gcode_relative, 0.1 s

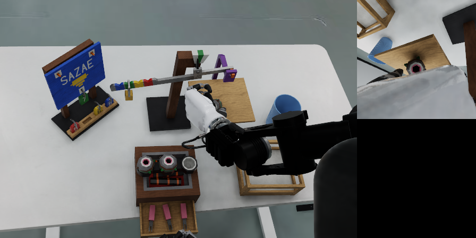R 474 -14 135, 44 -46 -77, 51 84 -21, 47, tips -45 114 187, -45 180 203, -49 123 148, -68 130 137, -88 137 128. L 179 95 26, 75 2 -67, 3 -100 0, 31, tips 36 111 189, 39 178 201, 43 125 148, 65 130 140, 85 134 133. Camera 21 201 850, 50 -15 -86, -7 -99 13

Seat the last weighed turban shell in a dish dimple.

T1 G91 G1 X1.6 Y-1.2 Z-2.5 A0.0 B0.0 C0.0 S43.5
T2 G91 G1 X0.0 Y0.0 Z0.0 A0.0 B0.0 C0.0 S35.5
